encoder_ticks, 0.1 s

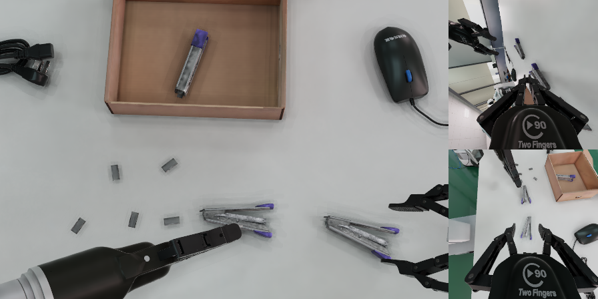R joints 77 -31 -46 66 -69 -84 9, 383 -193 107, 14 66 -74, 98 -21 0, 60. L joints -39 49 29 -82 72 52 84, 391 -1 63, 33 -83 -45, -11 44 -89, 8. Camera 299 -2 847, 25 1 -97, 0 -100 -1
2924,1699,1519,2796,1263,1097,2153,60,1602,2606,2377,1111,2872,2637,3009,8

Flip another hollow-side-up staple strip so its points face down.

2924,1699,1519,2796,1263,1097,2153,60,1504,2646,2427,1110,2970,2667,3124,3
